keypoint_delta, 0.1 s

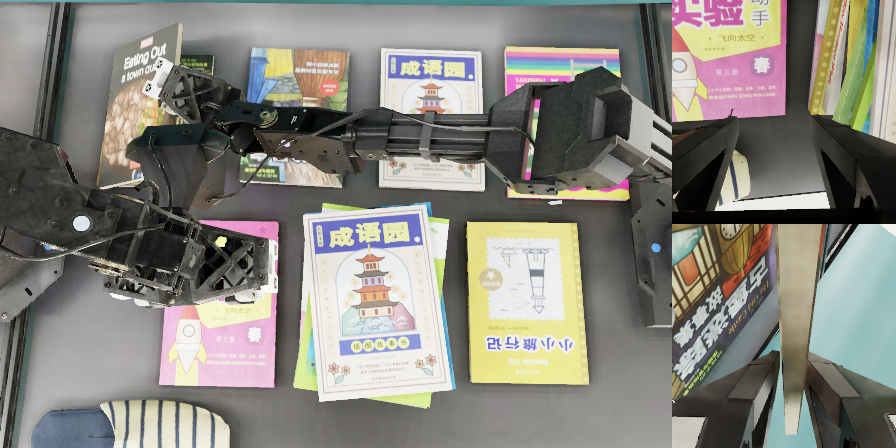R -232 728 375, -74 45 50, -51 -86 3, 10. L -127 621 100, 14 99 1, 99 -14 2, 39. Camera 809, -2 97 25, 100 2 0

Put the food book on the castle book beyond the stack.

R500508506514527489494496499 L509497499497501498506501499
